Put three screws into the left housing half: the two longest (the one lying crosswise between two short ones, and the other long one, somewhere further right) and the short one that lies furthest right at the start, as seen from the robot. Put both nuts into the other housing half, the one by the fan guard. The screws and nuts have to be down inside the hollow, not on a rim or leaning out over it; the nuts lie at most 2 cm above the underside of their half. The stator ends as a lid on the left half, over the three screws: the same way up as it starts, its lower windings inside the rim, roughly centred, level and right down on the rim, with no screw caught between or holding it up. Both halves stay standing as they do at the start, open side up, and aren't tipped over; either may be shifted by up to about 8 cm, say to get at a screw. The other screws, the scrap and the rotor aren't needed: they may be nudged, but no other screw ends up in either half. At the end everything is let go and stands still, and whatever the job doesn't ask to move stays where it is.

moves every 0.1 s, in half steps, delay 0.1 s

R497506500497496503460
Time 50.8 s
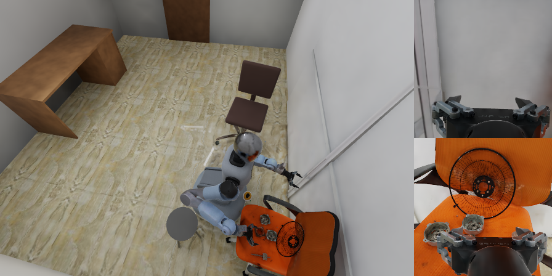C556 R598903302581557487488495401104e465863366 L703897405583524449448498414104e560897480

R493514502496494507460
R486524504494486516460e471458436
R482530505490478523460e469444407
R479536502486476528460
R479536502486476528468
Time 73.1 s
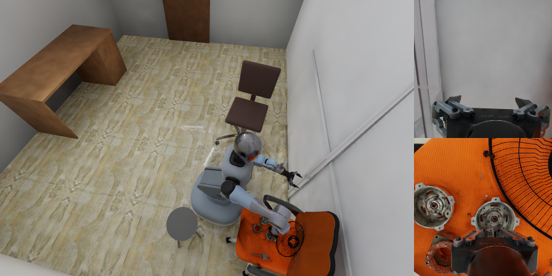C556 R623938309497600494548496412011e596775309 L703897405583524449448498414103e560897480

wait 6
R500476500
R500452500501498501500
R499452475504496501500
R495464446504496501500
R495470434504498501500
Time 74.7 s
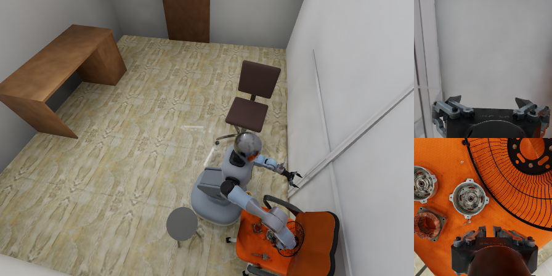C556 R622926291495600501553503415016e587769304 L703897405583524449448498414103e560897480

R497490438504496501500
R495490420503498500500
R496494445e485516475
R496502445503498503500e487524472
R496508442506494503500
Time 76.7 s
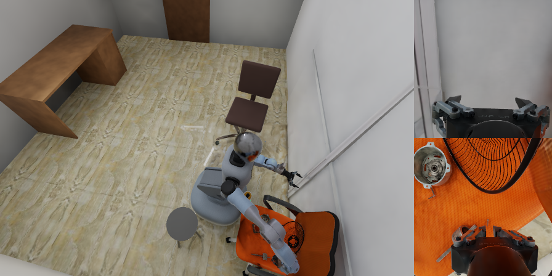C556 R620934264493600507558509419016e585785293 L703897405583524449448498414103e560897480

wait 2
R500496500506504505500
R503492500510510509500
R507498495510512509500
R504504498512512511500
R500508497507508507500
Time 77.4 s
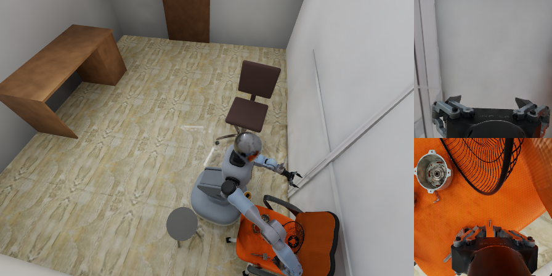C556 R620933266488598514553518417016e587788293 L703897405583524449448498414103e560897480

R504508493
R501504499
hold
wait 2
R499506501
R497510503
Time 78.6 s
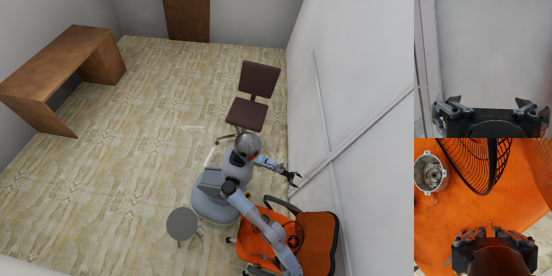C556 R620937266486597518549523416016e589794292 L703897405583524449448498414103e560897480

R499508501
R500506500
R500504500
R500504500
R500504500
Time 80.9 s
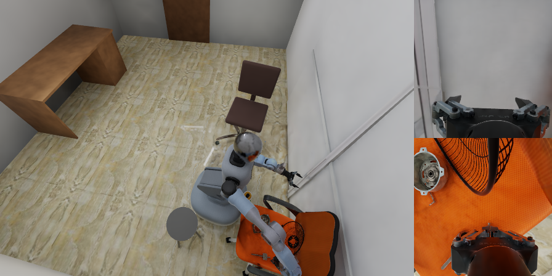C556 R620940266486597518549522416003e589796292 L703897405583524449448498414103e560897480

hold
R504476496
R508454491500498497498
R510430507497492494498
R506418529495490493498
R500446559497490494498
R492478574498492496498e472450504
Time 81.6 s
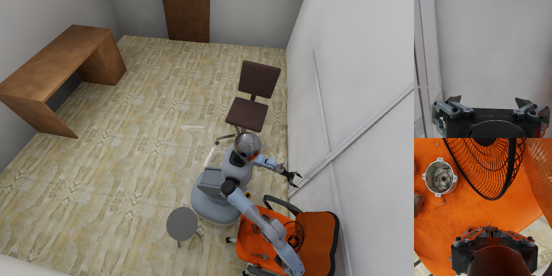C556 R623926269490599514554517418004e585783294 L703897405583524449448498414103e560897480

R483494582501492499498e473464500
R493494558503494497498
R491496557500494497498
R490500564497494497498
R490500583500492497498
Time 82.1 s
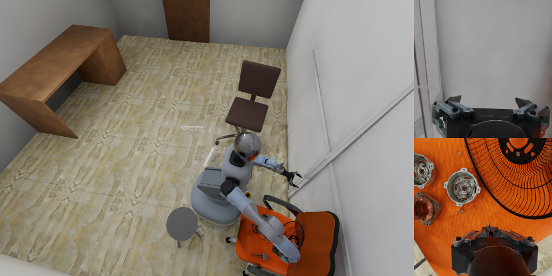C556 R621924284493599511559513421004e581774295 L703897405583524449448498414103e560897480

R490500559500494497498
R490498559500494497498e487490499
R492500566498494496498e489488501
R491500581500492497498
R489500557500494500498
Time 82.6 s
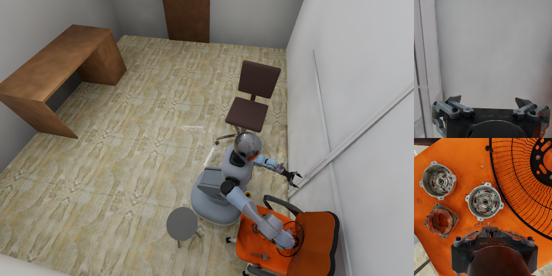C556 R620925300496600509564509424004e579770297 L703897405583524449448498414103e560897480

R491498557500494497498
R492500563498494496498
R490500580500490497498
R490500556500494497498
R490500556500494497498
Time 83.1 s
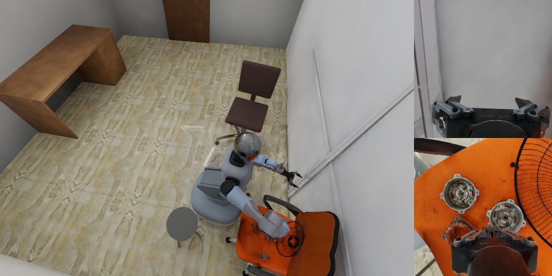C556 R619925315499600507569506427004e581768300 L703897405583524449448498414103e560897480

R490500561497492497498e520490523
R490500567500492497498e525490529
R491500546501494499498
R492502533499496499498
R494504533
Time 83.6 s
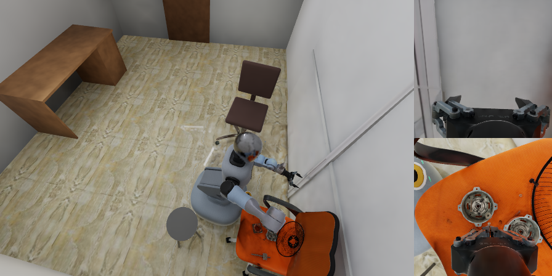C556 R618926326501600506572503431004e585767304 L703897405583524449448498414103e560897480

R490504534
R493504526500496500498
R495502520e517496520
R494502516e515494519
R496504507
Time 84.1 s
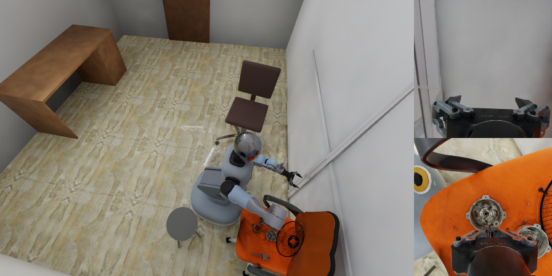C556 R617927334503600505573502432004e588767307 L703897405583524449448498414103e560897480

R497508506
R496512507
R497512506
R500508506
R503504503
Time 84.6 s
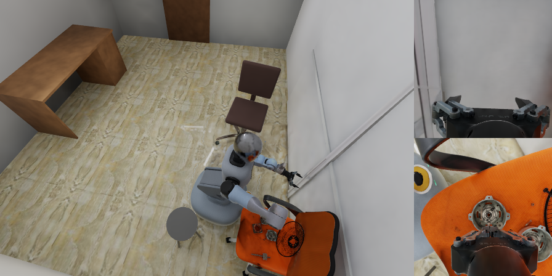C556 R616929335502600505574502432004e591768308 L703897405583524449448498414103e560897480

hold
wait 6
R500514500
R499524499
R499524499
R499520499
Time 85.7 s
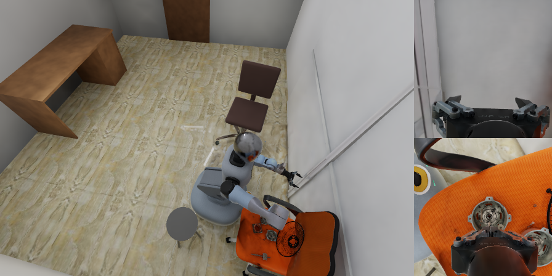C556 R617932335502600505573502432004e592771307 L703897405583524449448498414103e560897480

R499516499
R501514499
R501512499
R501512499e499514489
R501512499e498516487
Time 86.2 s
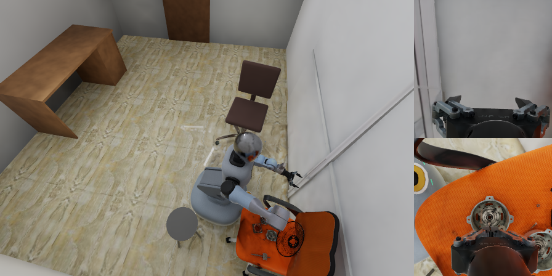C556 R616936335502600505574502432004e595774307 L703897405583524449448498414103e560897480

R501512499
R501506499
R501502499500500500514
R501500499500500500508
hold
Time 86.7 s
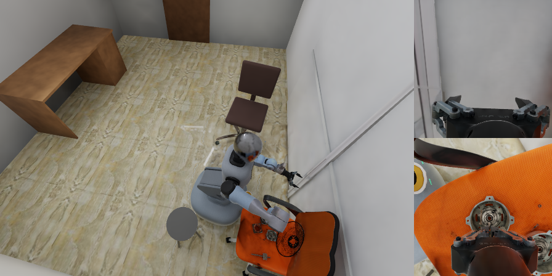C556 R617938335502600505573502432009e595777306 L703897405583524449448498414103e560897480

hold
hold
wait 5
R499480499500502500500
R499460499500504500500
R524454489500508500500
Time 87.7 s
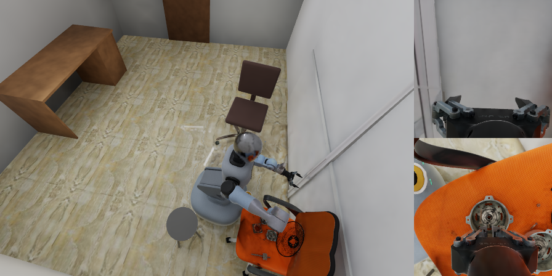C556 R617935335502600505573502432011e594775305 L703897405583524449448498414103e560897480

R547460481500512500500
R551472479500510497500
R556484478500510497505
R561492474500512500505e518500516
R568494473499510499500e522504520
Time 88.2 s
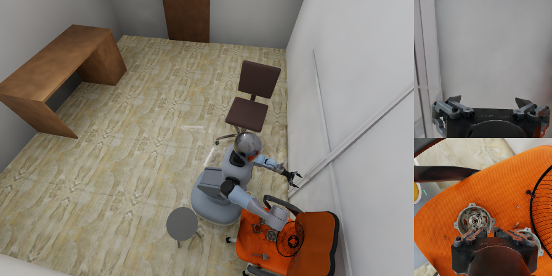C556 R626928331502600506566503425014e591771306 L703897405583524449448498414103e560897480

R565502473499510499500
R558506477500512500500
R553506480500510500500
R535504486
R521514492499504499500
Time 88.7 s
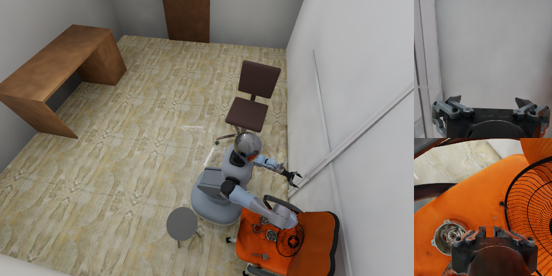C556 R640929326502600506560503420016e596774309 L703897405583524449448498414103e560897480

R514522496e520516510
R510524498500502500500e519516512
R508518497500504500500
R506514497
R504512498
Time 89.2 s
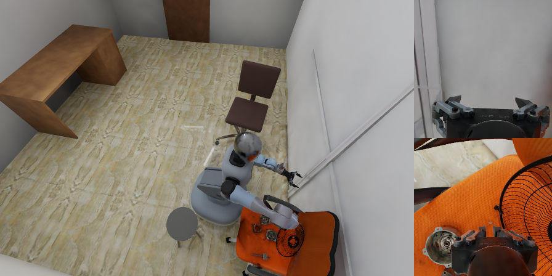C556 R643933325503600505557503418016e599778310 L703897405583524449448498414103e560897480

R503512500
R501512501
R501512501
R501510501
R501506501
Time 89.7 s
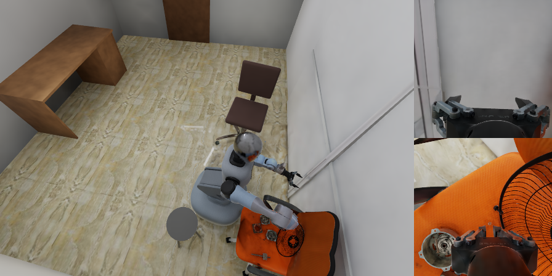C556 R644936325502600505557503418016e601780310 L703897405583524449448498414103e560897480

hold
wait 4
R503504500
R503510500
R501512501
R500508500
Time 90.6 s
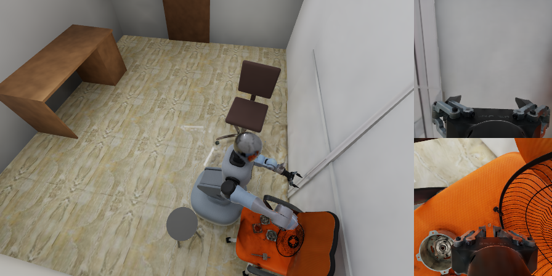C556 R644938325503600505557503418016e602781310 L703897405583524449448498414103e560897480

R501506501
R503510500
R500512500
R500508500
R500504500
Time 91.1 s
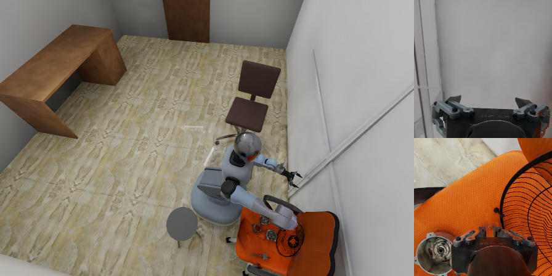C556 R644940325503600505557503418016e603783310 L703897405583524449448498414103e560897480

R500504500
R500504500
R500506500
R500506500
R500504500
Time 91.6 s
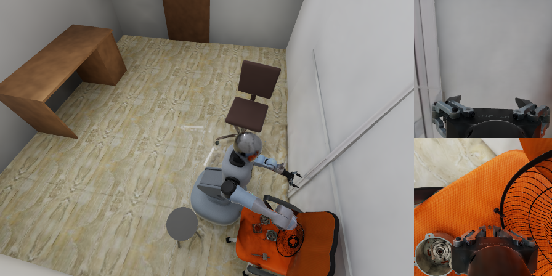C556 R644941325503600505557503418016e603784310 L703897405583524449448498414103e560897480

R500504500
R500504500
R500506500
R500500500
R500500500
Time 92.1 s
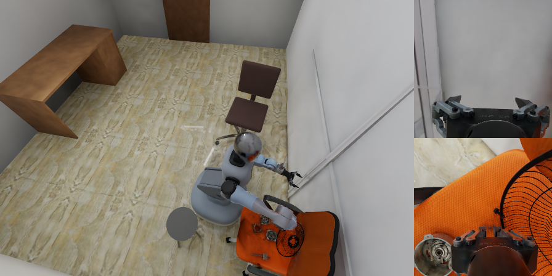C556 R645942325503600505557503418016e603785311 L703897405583524449448498414103e560897480

hold
hold
hold
R500504500
R500502500
R497502500
R497502500
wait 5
R497502500500500500490
R497502500500500500490
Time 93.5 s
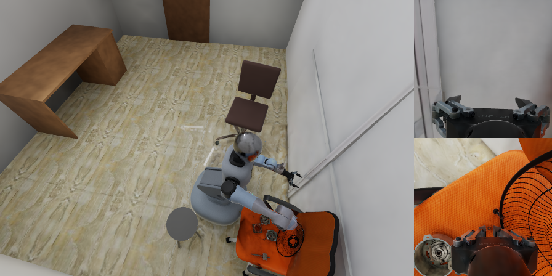C556 R645942325503600505557502418013e603785311 L703897405583524449448498414103e560897480

R496502502500500500495
hold
hold
hold
R497500500501500501507
hold
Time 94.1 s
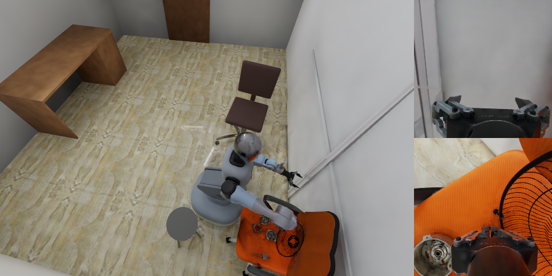C556 R645942325503600505557502418005e603785311 L703897405583524449448498414103e560897480

hold
hold
hold
R497482497497498500490
R498462496
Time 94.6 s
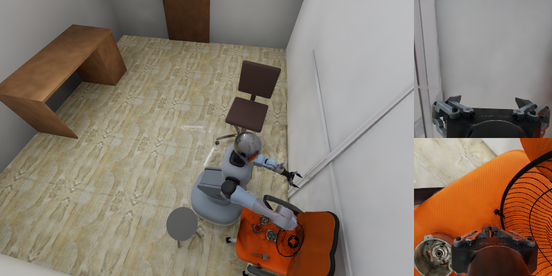C556 R645942326503600506557503418005e603785310 L703897405583524449448498414103e560897480

R486444482496490502496
R470438467493484502496
R457450458493488502496
R451464458494490503496
R457474464496490504496
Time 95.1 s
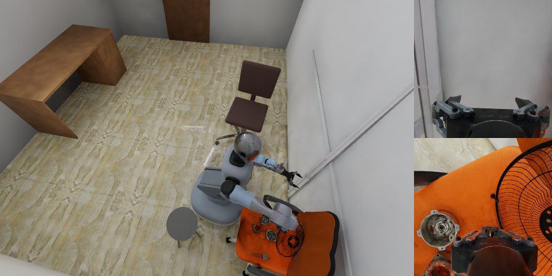C556 R640930319502600501564500423005e597774311 L703897405583524449448498414103e560897480

R463478466496490502496
R464480468496492502496e473478489
R465484471496492502496
R478488483497494500496
R482500487
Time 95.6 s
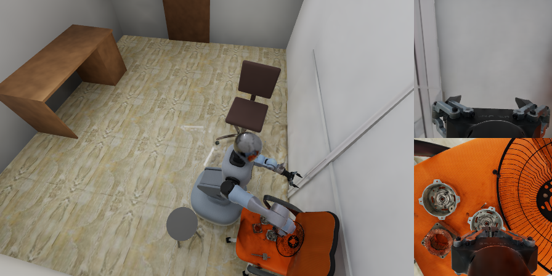C556 R629925308499600496571498430005e591768308 L703897405583524449448498414103e560897480

R487508488499496501496
R485510487
R488508492
R491504495
R496506499
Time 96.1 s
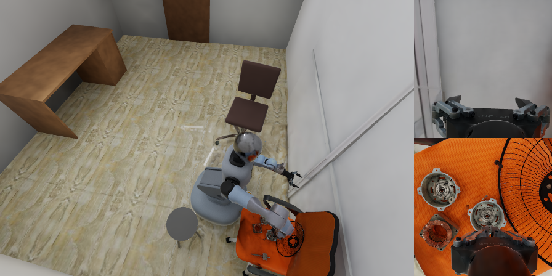C556 R626927305499600495572498431005e590768307 L703897405583524449448498414103e560897480

R497510500
R500512500
R501512499
R503508500
hold
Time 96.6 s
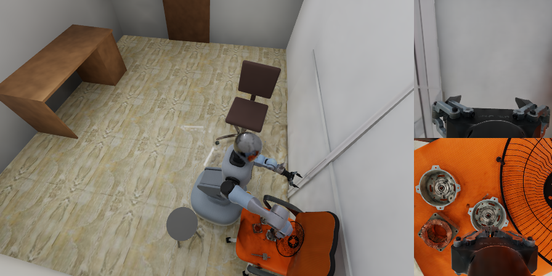C556 R625929305498600495572498431005e591770307 L703897405583524449448498414103e560897480

R506498500
R506498500
R504498501
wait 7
R501512499
R501524499
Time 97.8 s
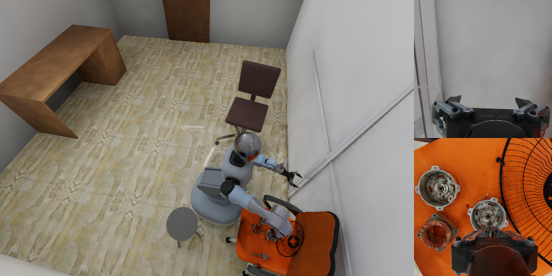C556 R626930305499600495572498431005e591770307 L703897405583524449448498414103e560897480

R497526500
R499520499
R499518499
R499516499
R500514500
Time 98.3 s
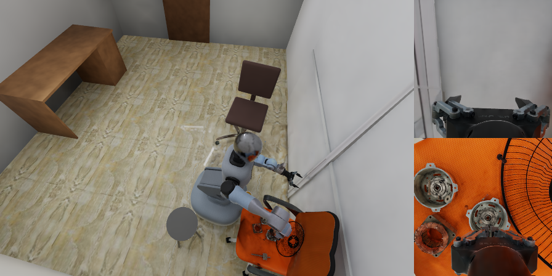C556 R625935305499600495573498431005e593774306 L703897405583524449448498414103e560897480

R501512499
R501512499
R500514500
R500510500
R499504499500498500514
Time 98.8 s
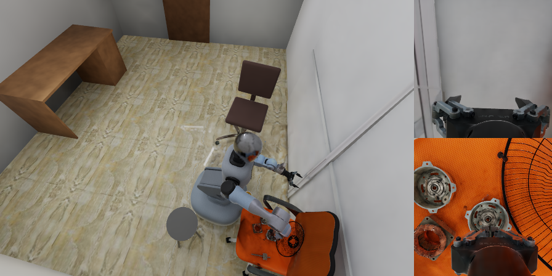C556 R626938305499600495573498431005e594776305 L703897405583524449448498414103e560897480

R500500500500498500507
hold
hold
hold
hold
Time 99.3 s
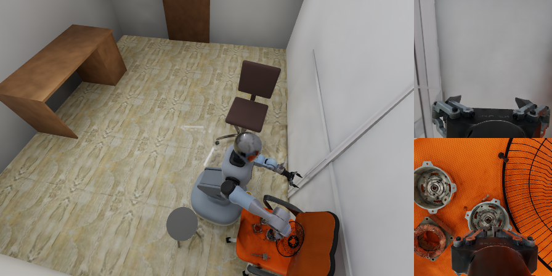C556 R626938305499600496573498432012e595777305 L703897405583524449448498414103e560897480

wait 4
R500488500503498497500
R500478500505496494500
R496464499514490488500
R489456501520484483500
R471466487522486482500
R457480482523484480500e406494439
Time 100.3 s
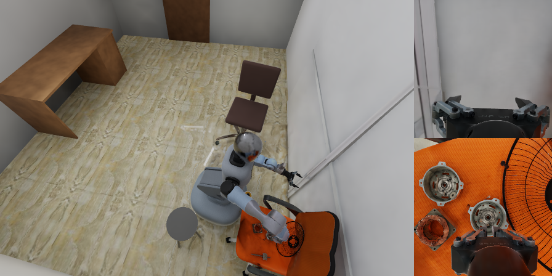C556 R625930304509599507579497439012e584771300 L703897405583524449448498414103e560897480

R445494477522484482500e405510438
R451500480520488483500
R468502487514494491500
R483514490512492490500
R491520495516488485500
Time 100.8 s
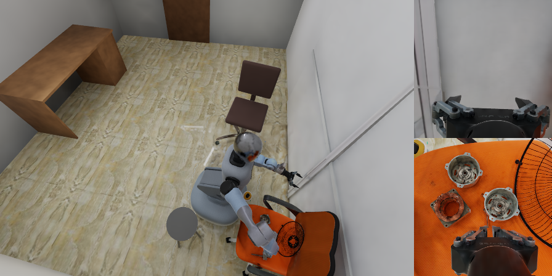C556 R615930301521594526586495450012e566773288 L703897405583524449448498414103e560897480

R481526491514492488500
R494520495507494493500
R504516501504498496500
R509514505504498496500
R504514504504498496500
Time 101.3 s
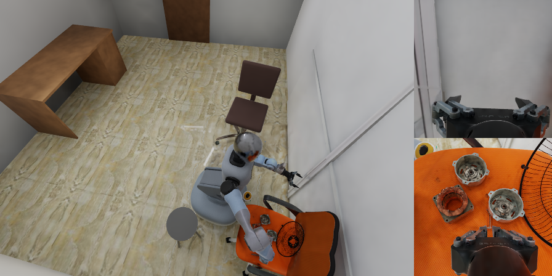C556 R614935301526590536589492455012e562780283 L703897405583524449448498414103e560897480

R504510501
R504510501
R507510504
R504508504
R504504501e496508496
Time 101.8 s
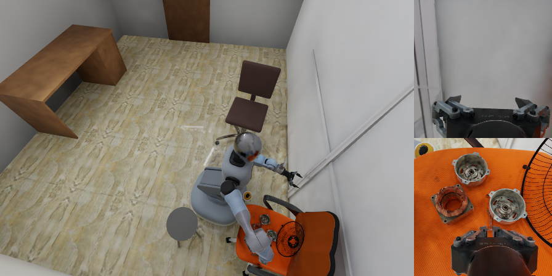C556 R614937302527589537589492456012e563783282 L703897405583524449448498414103e560897480

Re494508495
hold
hold
hold
R500506500
R501510501
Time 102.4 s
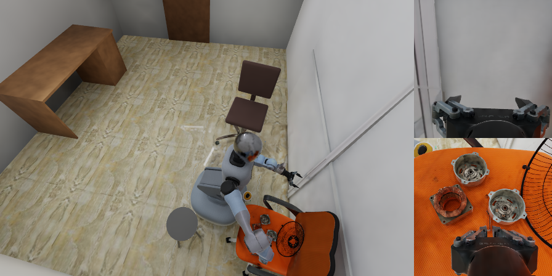C556 R615937302527589537589491456012e562784282 L703897405583524449448498414103e560897480

R503508500
R504508501
R506510503
R504508504
R504508501
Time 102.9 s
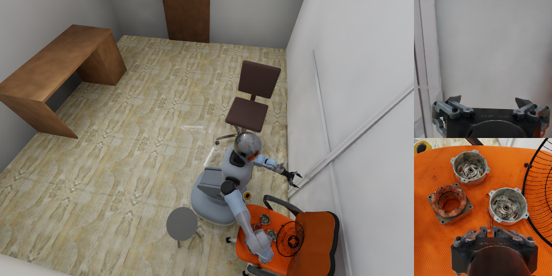C556 R615940303527589537589492456012e564786282 L703897405583524449448498414103e560897480

R506510503
R504508504
R503504503
R504502501
R504504501
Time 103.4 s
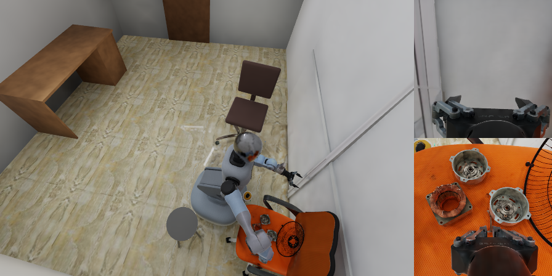C556 R615942303527589537589492456012e565787281 L703897405583524449448498414103e560897480

R504504501
R500500500
R500500500
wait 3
R500502500
hold
hold
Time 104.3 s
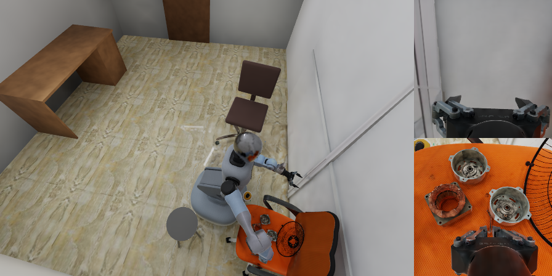C556 R616942303527589537589491456012e566788281 L703897405583524449448498414103e560897480

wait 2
R501502501
R503502503
R501502501500500500489
R501500499500500500489
R501500499500500500495
